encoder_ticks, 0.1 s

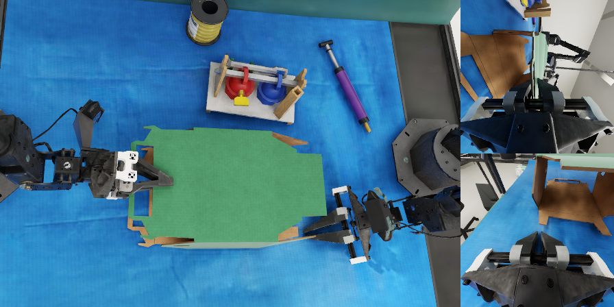R joints 45 26 68 35 -68 2, -143 -173 17, -14 89 -44, 99 16 1, 3. L joints -22 2 73 -23 -65 -84, -61 132 129, -2 -98 -21, 0 -21 98, 3. Camera -249 189 892, 29 -22 -93, -5 -98 21
2559,2346,2824,2444,1279,2076,3,1796,2074,2882,1785,1314,1089,3

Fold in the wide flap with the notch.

2559,2355,2830,2444,1272,2090,2,1794,2076,2882,1782,1316,1089,0
